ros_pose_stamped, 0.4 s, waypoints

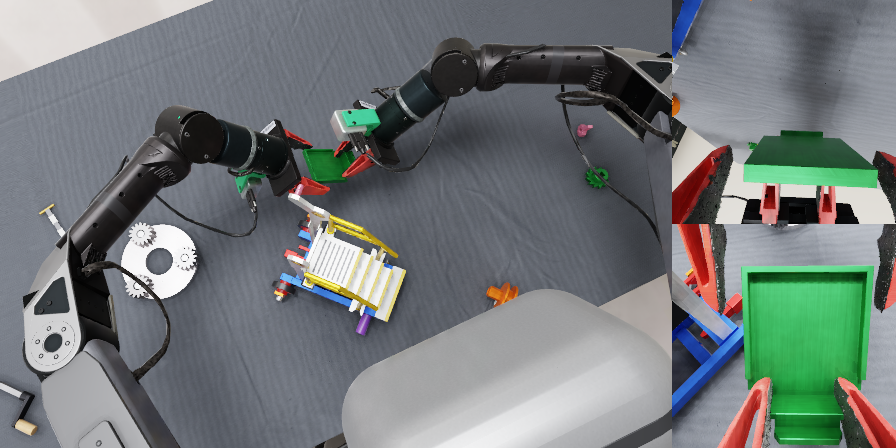R 477 -79 131, -2 75 -67, 98 -10 -15, 35. L 485 -20 156, -18 -60 -78, 98 -11 -15, 75. Camera 217 68 923, 21 -10 -97, -44 -90 0
right_pose: {position: {x: 0.4766, y: -0.0789, z: 0.1314}, orientation: {x: -0.697, y: -0.589, z: -0.255, w: 0.320}}
right_gripper: {position: 0.0349}
left_pose: {position: {x: 0.4846, y: -0.0201, z: 0.1564}, orientation: {x: 0.686, y: 0.647, z: -0.290, w: 0.165}}
left_gripper: {position: 0.0755}

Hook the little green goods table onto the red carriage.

right_pose: {position: {x: 0.4770, y: -0.0795, z: 0.1310}, orientation: {x: -0.697, y: -0.591, z: -0.252, w: 0.320}}
right_gripper: {position: 0.0000}
left_pose: {position: {x: 0.4852, y: -0.0215, z: 0.1523}, orientation: {x: 0.688, y: 0.644, z: -0.291, w: 0.163}}
left_gripper: {position: 0.0744}
